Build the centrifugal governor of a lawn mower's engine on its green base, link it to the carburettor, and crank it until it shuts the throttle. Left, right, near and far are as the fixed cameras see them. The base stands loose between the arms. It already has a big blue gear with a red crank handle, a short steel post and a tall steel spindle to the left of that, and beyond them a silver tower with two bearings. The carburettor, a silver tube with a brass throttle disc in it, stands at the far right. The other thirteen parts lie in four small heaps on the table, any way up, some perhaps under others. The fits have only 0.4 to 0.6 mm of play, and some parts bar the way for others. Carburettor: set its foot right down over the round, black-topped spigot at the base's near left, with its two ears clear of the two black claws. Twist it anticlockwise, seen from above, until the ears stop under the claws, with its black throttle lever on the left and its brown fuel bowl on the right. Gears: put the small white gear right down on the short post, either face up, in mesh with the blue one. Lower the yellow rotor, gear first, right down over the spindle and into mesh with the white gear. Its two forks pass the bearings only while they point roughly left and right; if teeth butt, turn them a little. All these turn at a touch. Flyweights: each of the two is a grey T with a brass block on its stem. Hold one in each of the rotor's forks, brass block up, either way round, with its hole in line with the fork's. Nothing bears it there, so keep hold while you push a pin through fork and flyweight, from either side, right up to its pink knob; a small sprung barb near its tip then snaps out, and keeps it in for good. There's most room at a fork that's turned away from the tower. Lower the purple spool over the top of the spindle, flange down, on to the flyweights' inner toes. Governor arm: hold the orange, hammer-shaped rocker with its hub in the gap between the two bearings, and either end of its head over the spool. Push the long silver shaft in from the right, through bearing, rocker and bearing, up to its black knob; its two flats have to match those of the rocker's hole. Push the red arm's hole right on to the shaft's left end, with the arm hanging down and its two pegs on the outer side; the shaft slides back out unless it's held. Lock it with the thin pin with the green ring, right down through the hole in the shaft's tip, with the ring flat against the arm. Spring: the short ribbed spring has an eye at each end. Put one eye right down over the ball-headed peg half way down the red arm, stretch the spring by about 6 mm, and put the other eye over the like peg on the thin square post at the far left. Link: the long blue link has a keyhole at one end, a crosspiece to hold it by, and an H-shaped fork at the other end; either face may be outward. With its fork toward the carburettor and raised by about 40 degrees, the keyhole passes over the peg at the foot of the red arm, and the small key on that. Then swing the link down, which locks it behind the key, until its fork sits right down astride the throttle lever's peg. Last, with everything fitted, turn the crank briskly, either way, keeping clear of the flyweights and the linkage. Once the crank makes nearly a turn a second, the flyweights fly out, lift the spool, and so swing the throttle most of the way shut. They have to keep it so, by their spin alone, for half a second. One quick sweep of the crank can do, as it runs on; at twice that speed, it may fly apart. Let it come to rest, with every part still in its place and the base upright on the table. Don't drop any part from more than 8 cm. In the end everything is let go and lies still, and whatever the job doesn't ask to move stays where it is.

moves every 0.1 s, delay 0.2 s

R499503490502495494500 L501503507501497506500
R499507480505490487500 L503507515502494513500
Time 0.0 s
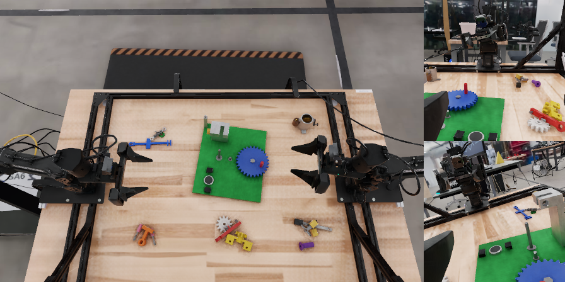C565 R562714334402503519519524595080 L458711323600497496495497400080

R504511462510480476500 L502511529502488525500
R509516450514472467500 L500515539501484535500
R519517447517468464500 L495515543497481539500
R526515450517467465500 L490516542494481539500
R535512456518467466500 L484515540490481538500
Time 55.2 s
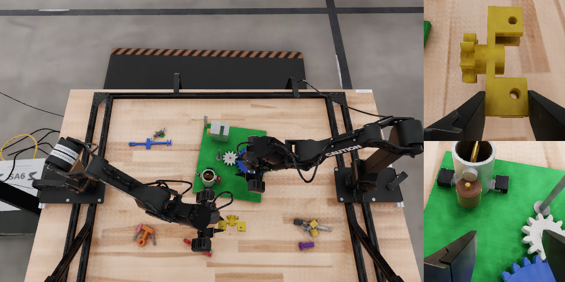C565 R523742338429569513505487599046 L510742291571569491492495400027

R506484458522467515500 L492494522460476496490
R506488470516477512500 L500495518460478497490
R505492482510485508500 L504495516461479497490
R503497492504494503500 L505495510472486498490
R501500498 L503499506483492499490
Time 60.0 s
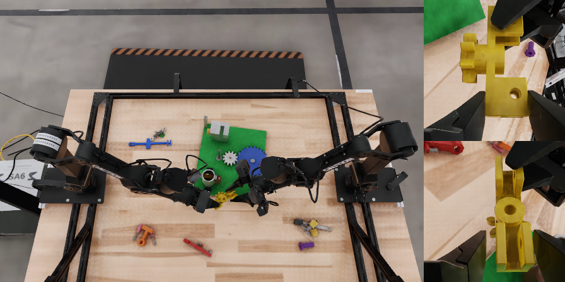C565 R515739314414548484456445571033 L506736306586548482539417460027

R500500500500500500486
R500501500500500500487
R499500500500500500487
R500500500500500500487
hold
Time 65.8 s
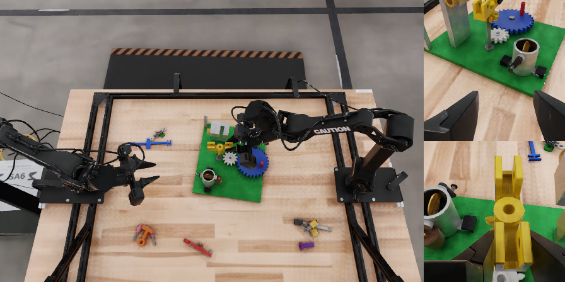C565 R514734353424565500501500600021 L460725331584546529533500406037

R499506500
R499506500
R499505500
R500503500
R500503500
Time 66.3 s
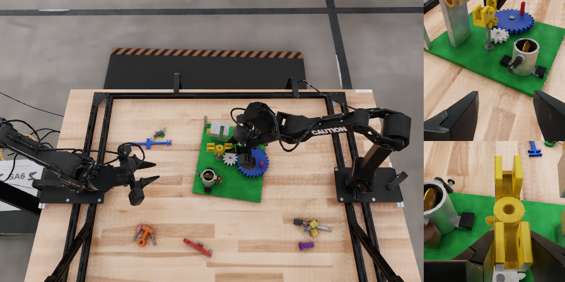C565 R514737353424565500501500600021 L460725331584546529533500406037

R499504500
R499505500
R500506500
R500504500
R499503500
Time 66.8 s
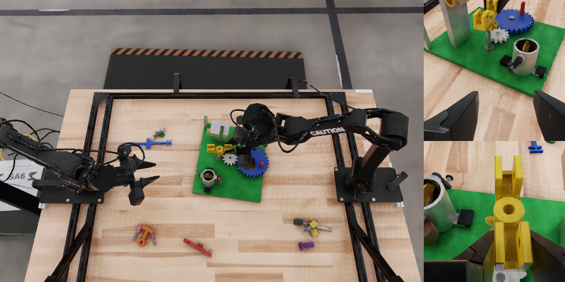C565 R514739353424565500501500600021 L460725331584546529533500406037

R499504500
R500506500
R500506500
R499503500
R500503500
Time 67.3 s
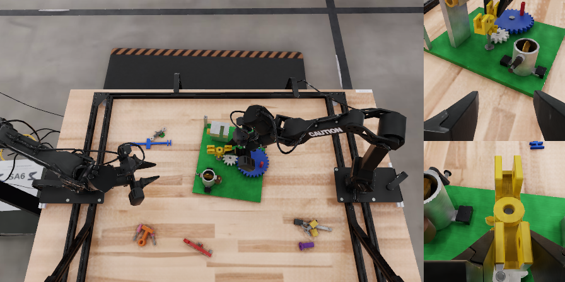C565 R514741353424565501501500600021 L460725331584546529533500406037

R500505500
R499505500
R499505500
R499503500
R499503500
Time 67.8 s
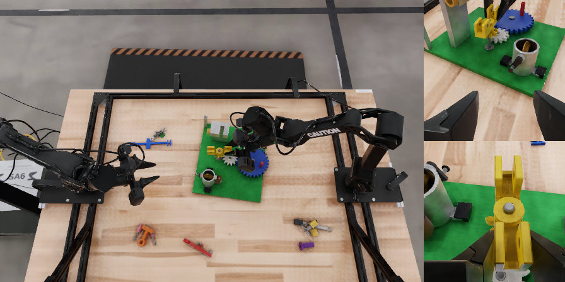C565 R514743353424565500501500600021 L460725331584546529533500406037

R500504500
R500505500
R499505501
R499503501
R499503500
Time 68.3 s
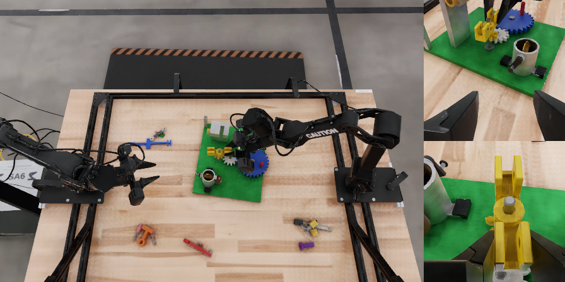C565 R514745353424565500501500600021 L460725331584546529533500406037

R500504500
R499505500
R499505500
R500504500
R499502500
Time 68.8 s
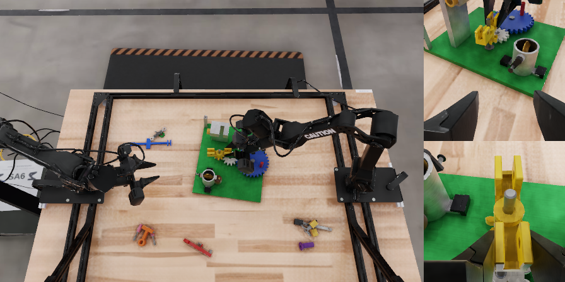C565 R514747353424566500501500600021 L460725331584546529533500406037

R499504500
R500505501
R499505500
R500503500
R500504500
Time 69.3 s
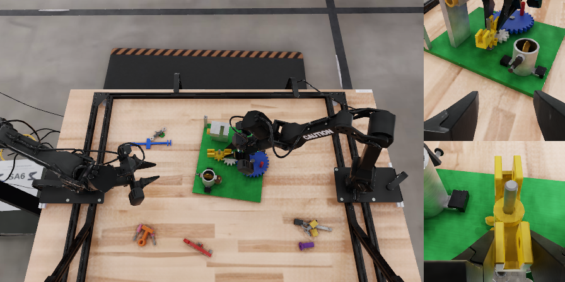C565 R514749353424566500501500600021 L460725331584546529533500406037

R499504500
R499505500
R499505500
R500503500
R500500500
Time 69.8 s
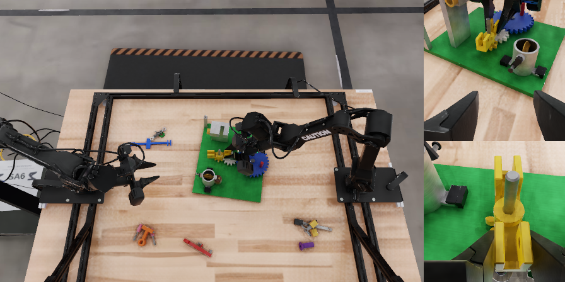C565 R514751353424565500501500600021 L460725331584546529533500406037

R500500500
hold
hold
hold
hold
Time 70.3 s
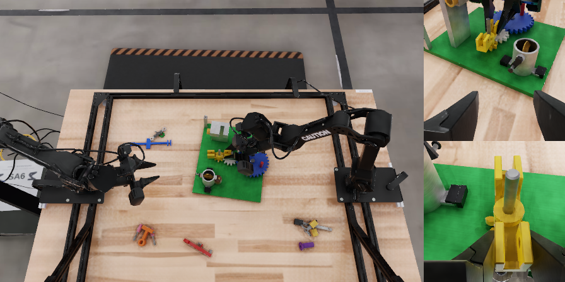C565 R514751353424565500501500600021 L460725331584546529533500406037

R500501500500500500514
R500501500500500500509
R500501500500500500506
hold
hold
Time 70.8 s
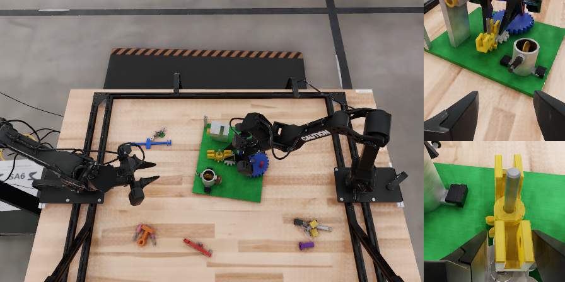C565 R514751353424565500501500600030 L460725331584546529533500406037

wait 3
R504496500
R508492501
R514484499
R519479500
R526472494499503498506
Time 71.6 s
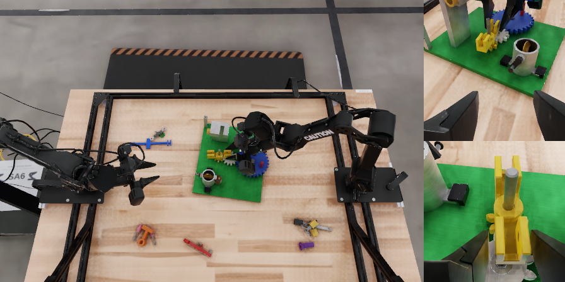C565 R516749353424565500501500600029 L460725331584546529533500406037

R531468487499506497506
R542476480499510495500
R551486479499513493500
R553503482499513492500
R550514487499511492500
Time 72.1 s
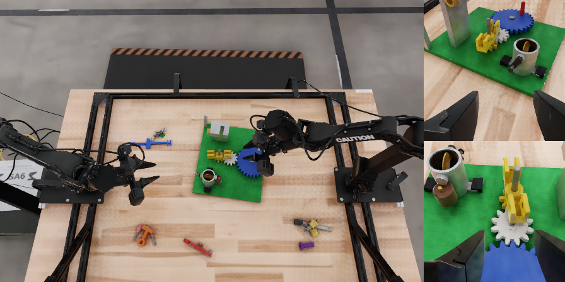C565 R529736348426568505508501600034 L460725331584546529533500406037

R536516493499508494500
R522511496500505497500
R509504498
R503501499
hold
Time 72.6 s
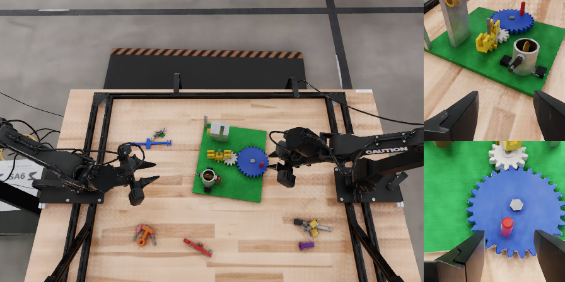C565 R551740342436576516524500597034 L460725331584546529533500406037

hold
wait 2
R497502501500500500489
R495505501500500500489
R491510502500500500493
R489514503
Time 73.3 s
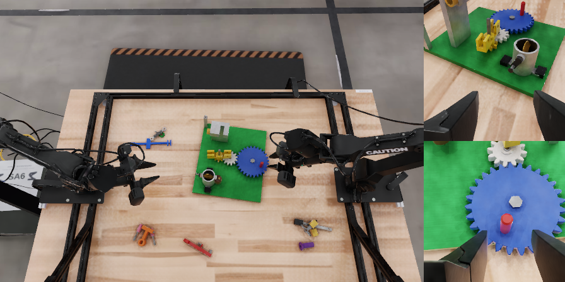C565 R550741342437575517525500597028 L460725331584546529533500406037

R488515503
R488515503
R492511502
R495508502
R498503500
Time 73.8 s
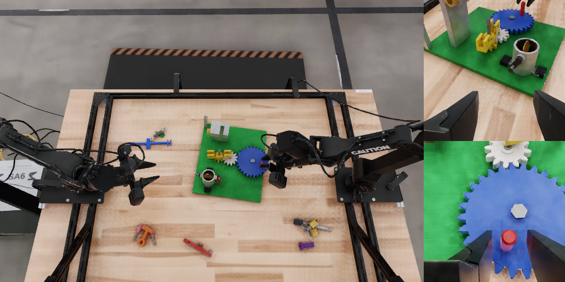C565 R545747343437575517525500597024 L460725331584546529533500406037

hold
R500500500500500500485
R500500500500500500485
R500500500500500500491
hold
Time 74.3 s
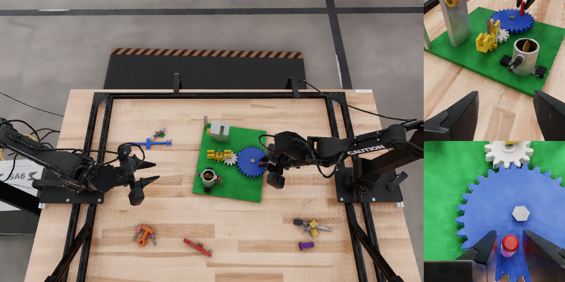C565 R544749344437576517525500597014 L460725331584546529533500406037

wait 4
R500500502
R502500503
R503500504
R503500507
R503500507
R503500508
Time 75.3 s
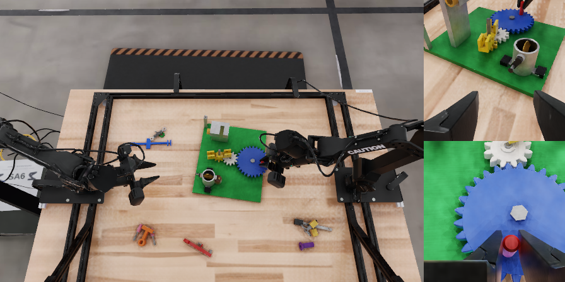C565 R545749344436575516524500597011 L460725331584546529533500406037

R502500506
R501500504
hold
hold
hold
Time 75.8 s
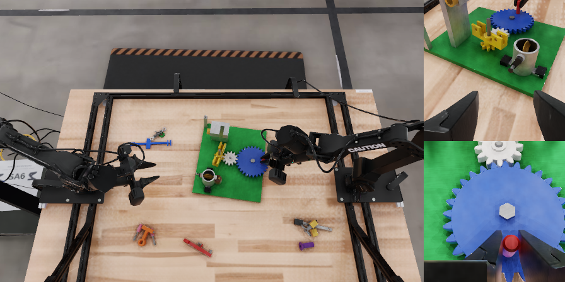C565 R546749347436576515524500597011 L460725331584546529533500406037

hold
hold
hold
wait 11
R500500501500500500514 L501503495504505504508
R500500500500500500514 L502505489509510509508
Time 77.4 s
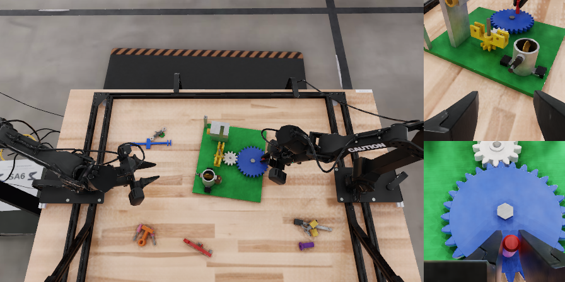C565 R546749347436576516524500597011 L460725331584546529533500406037

R499499500500500500510 L502510479517520517505
L502514472522528523500
L499517468524533524500
L497517468523534524500
R504496499 L494517469522535523500
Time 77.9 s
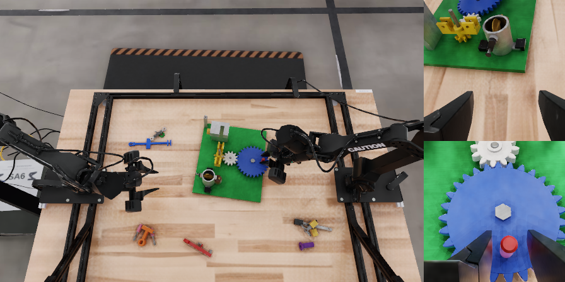C565 R546749347437576516525500597024 L461729322578561517500527404044

R507491498 L492517469521537523500
R513481496 L489518470519538522500
R517474496 L486517470517539521500
R514485474498493493520 L484516471514540520500
R510499452497486486520 L482516471513540521500
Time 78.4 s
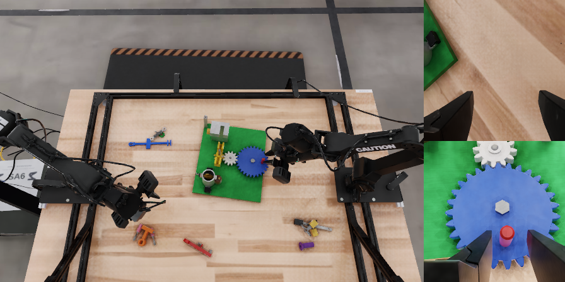C565 R548745347437576516525500597024 L457737308556583502438544434044

R512507438499480481512 L480515472511541521500
R517510436500479480500 L478514472509542520500
R525509438503478479500 L476512475505540519500
R531508440505477478500 L476510476503538519500
R539504446510476478500 L483507484502527514500
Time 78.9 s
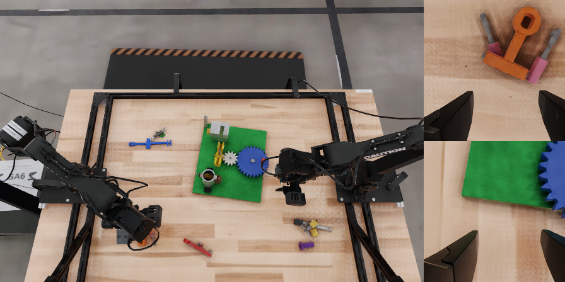C565 R557744321457590500497499600044 L447746293517598493402518509044

R544501450513474479500 L489503490501517509500
R548498459516474482500 L495502495500507504500
R550495466517475484500 L499500498
R538494479513482489500
R523494488509488494500
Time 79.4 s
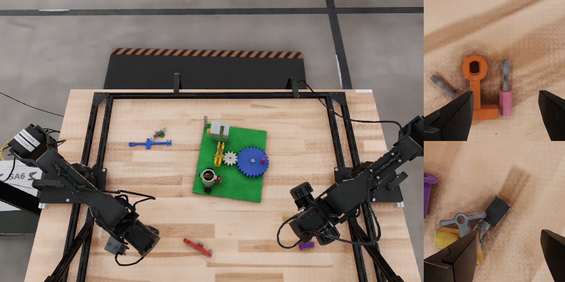C565 R577745296491599508453489587044 L441748287496600492409500542044

R509498496504494498500
R503499498
hold
hold
hold
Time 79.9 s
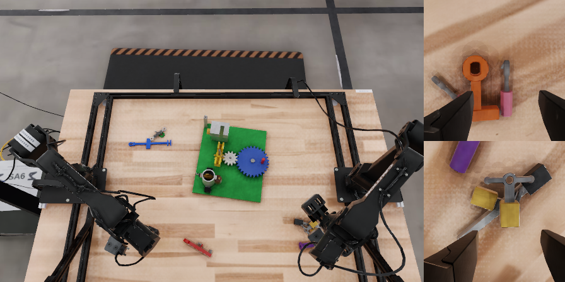C565 R586743291497598518440484578044 L441748286496600492409500542044

R499503500505500499479 L499505500500501500469
R499507501510500498479 L499509501500500500469
R499514503519500495487 L498517501500500500480
R498518504525500494500 L498521500
R498517504519500496500 L498520500
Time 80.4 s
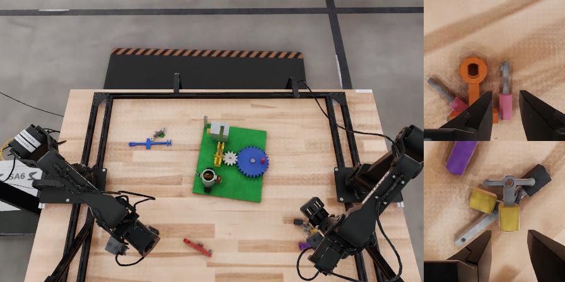C565 R585745291499596527439478576024 L441750287496600492409500542015

R499513505509500498500 L499515500
R500510505 L499512500
R501509505 L499511499
R501507504 L500508499
R500505503 L500505500
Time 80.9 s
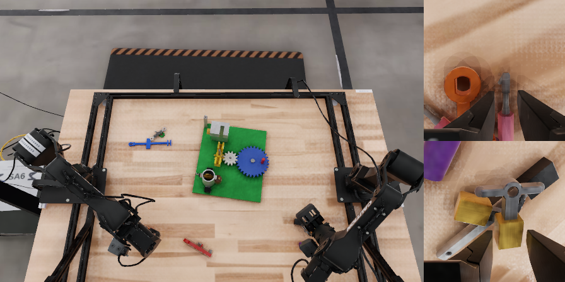C565 R585752293504588547437465570024 L440759286496600492409500543014

R500502500
L499501501
R500500500500500500482 L498501501500500501487
R500500501500500500482 L499501500500500500487
R500500500500500500487 L499501501500500500495
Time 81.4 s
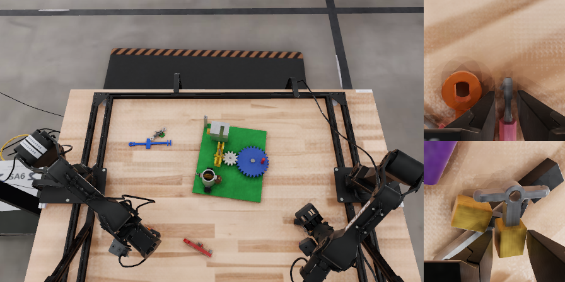C565 R585754294504588547437465570022 L440760286497600492409501542010

R500500500500501500487
R500500500500500500487 L499501501
hold
L498501501
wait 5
L499501501
L499501501
hold
hold
hold
L499501501
R501495500 L499496501
R501490500 L499490501
R500481500 L500481500
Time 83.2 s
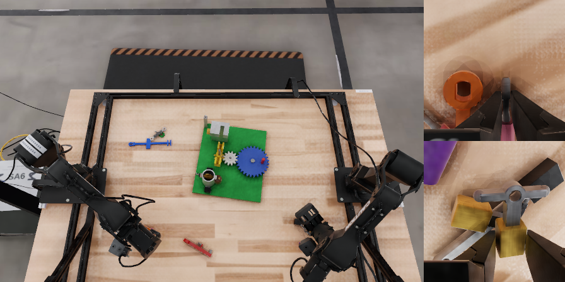C565 R585754294504588547437465570020 L440760286497600491409501542005

R500475500 L500474499
R500479500 L500479499
R500487500 L501486500
R500494500 L500494500
R500498500 L501497499
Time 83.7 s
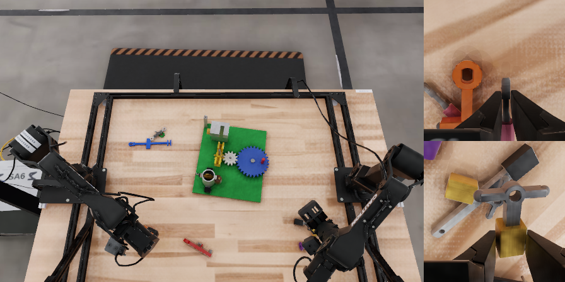C565 R585745294504588547437465570020 L440752286496600492409500542005

hold
hold
R493499504497502500490 L509493499500491499496
R485498508494504500490 L517487499499482499496
R473502521489507500490 L533479500497465498496
R465508530486509501490 L543474502496452497496
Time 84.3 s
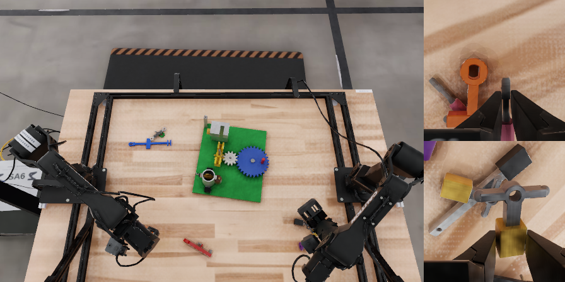C565 R583744295505589545439467572020 L442749286497600491407501536005

R468520538487509501490 L548483507497446498496
R474529539489508501490 L546494510497446499496
R486527527494505500490 L542515516497447502496
R494521513497502500490 L541527519497447503496
R499515502 L531534518498457503496
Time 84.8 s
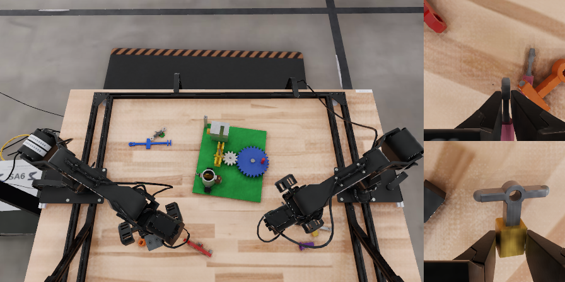C565 R569752312509596526450482584020 L462743289508599490411503455005

R500513501 L523534515499467502496
R500508499 L511527508500483501496
R500506500 L503518502500494501496
R500503500 L500510500
L500506500
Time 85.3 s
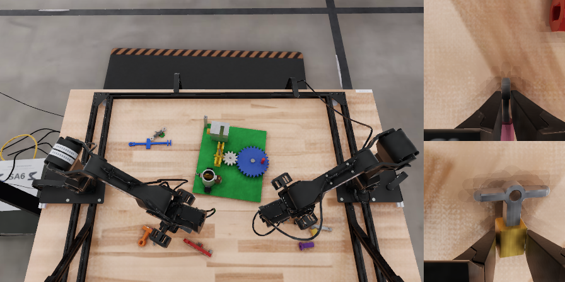C565 R569758314509596525451483585020 L474757296509599494451499413005

L500503500
hold
hold
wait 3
R500500500500500500514 L500501500500500500514
R500499500500500500513 L500500500500500500513
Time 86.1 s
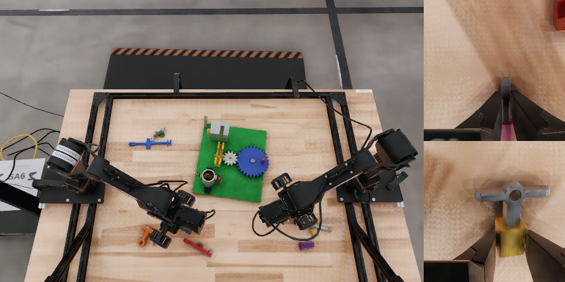C565 R569759314510596524451483585020 L474760296509599494450499413005

R500500500500500500511 L500500500500500500510
hold
hold
hold
hold
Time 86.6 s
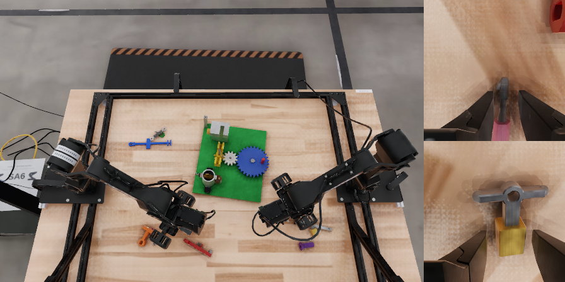C565 R569759314510596524451483585032 L474760295509599493450499414016

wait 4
R500494499 L499495501
R500489498 L499489501
R498478496500503501500 L498477501
R499470495499505502500 L498467501
R499478497497523507513 L496468504492499487529
R502492500496539511513 L495473507484499475529
R501499501495548513508 L489488511482499471518
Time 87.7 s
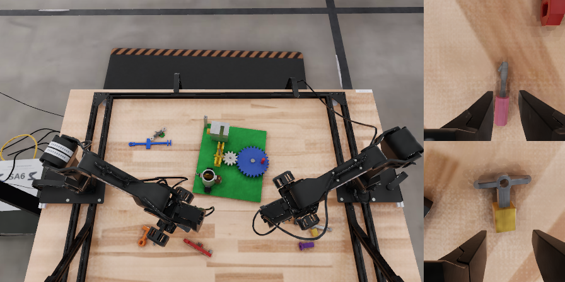C565 R568751312509597524454482587032 L473752296509599494450499413016

R502499501494547512500 L485496510483500473500
R501500501493547511500 L479507510487501476500
R501500501493548510500 L476513509489501479500
R501500501492548508500 L482511506493501486500
R501499501491548508500 L488507504496501491500
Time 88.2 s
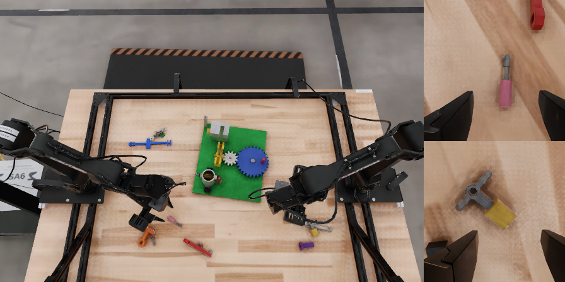C565 R570749313502599510537490592044 L466748302552579469451498413044

R501499501490548507500 L496500500498501495500
R501499501490548506500 L498501500
R500499501489547505500
R500499501488547505500
R500499501487547504500
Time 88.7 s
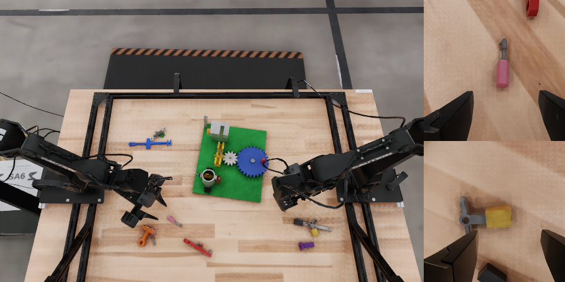C565 R570748313492600497594508534044 L461751304560571465450500413044

R500500501486547503500
R500499501485547502500
R500499501484546501500
R500499501484544501500
R500499501484542500500
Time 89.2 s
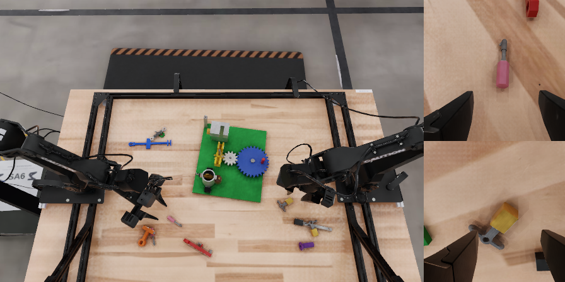C565 R570748314479597487587512452044 L461751304561571465450500413044

R499499501488529500500
R499499501492518500500
R500500500497507500500
R500499500499503500500
hold
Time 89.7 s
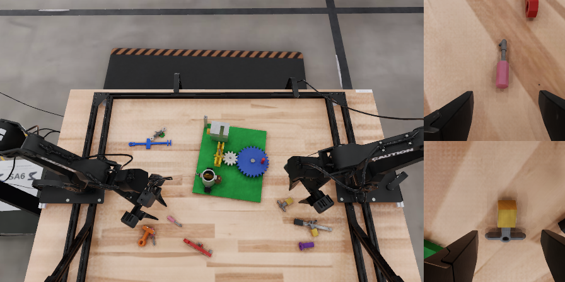C565 R570748315471594482550499414044 L461751303561571465450500413044

hold
hold
hold
R498504499500500501486 L502503499500501500479
R496508498500499500486 L506506497500503499479
R494514497500499500491 L510512495500504500487
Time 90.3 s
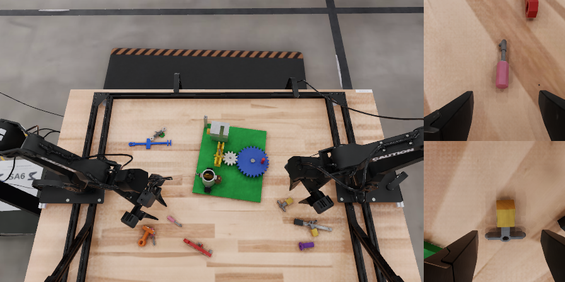C565 R570748314470594482549499413042 L461751303560571464450499413040

R493519496500498500500 L513517495500505500500
R495518497 L512514495500504500500
R496514497 L509511495
R497511498 L507508495
R497510498 L507508496
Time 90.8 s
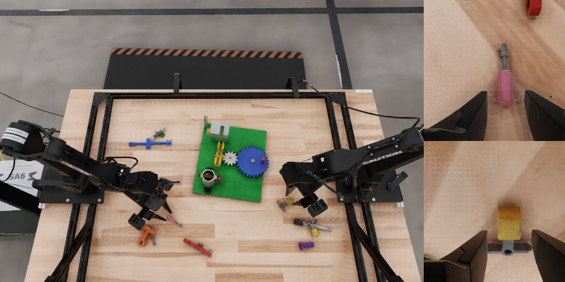C565 R567755313470594481551499414031 L466757301558571460444500417024

R498507499 L505505497
R499505500 L503503498
R500502500 L502501500
hold
R500500500500500500475 L501500501500500500476
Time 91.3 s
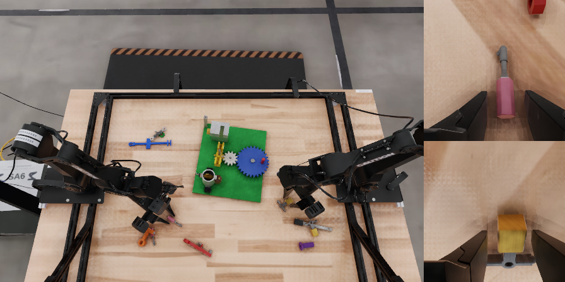C565 R566758312470594481551499414031 L468759299558571460444500417024

R500500500500500500475 L500501500500500500476
R500501500500500500486 L500501500500500500488
R500500500500500500489 L500501500500500500490
R500500500500500500489 L500500501500499500490
R500500500500500500489 L499501500500500500490
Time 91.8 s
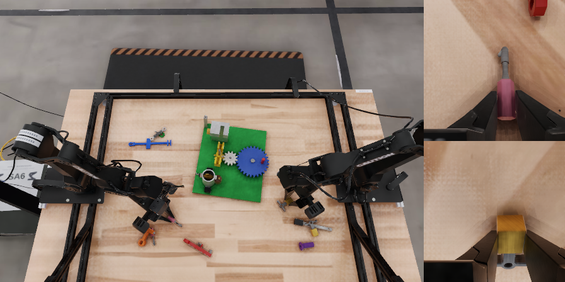C565 R566759312470594481551499414018 L469759299558571460444500417011

hold
hold
hold
hold
hold
